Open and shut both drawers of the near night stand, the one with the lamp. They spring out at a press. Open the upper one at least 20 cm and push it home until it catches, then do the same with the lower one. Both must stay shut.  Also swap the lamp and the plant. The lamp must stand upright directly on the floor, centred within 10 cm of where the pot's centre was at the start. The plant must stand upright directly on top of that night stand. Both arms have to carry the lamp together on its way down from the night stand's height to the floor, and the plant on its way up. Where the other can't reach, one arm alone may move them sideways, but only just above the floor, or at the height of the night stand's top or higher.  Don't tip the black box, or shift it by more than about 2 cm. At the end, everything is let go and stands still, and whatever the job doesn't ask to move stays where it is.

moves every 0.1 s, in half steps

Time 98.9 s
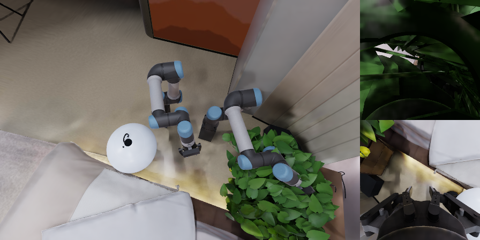C565 R515779322514596477403509479050 L676761267576562480436567463011

R251476603499536526500 L600506381498488498490
R253478607501540516500 L596514385498490498490
R257480611502544508500 L590524391498492498490
R260482613504546504500 L585534397498492498490
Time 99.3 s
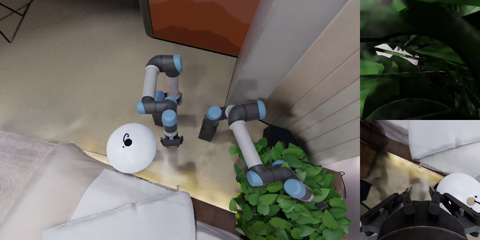C565 R489776332503597476400501492050 L686764254577561483438568461011

R260482615504546502500 L577544406498494500490
R262482615504548500500 L572550414
R262484617504548500500 L566556420
R264486616504548500500 L562560427
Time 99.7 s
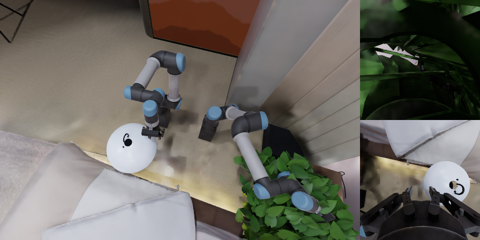C565 R457773347497597477401500514050 L696772241577562485438567459011

R266492620502548500500 L559562433
R266498624502548500500 L555562437
R270506630502548500500 L542556452
R273514634502548502500 L530550466
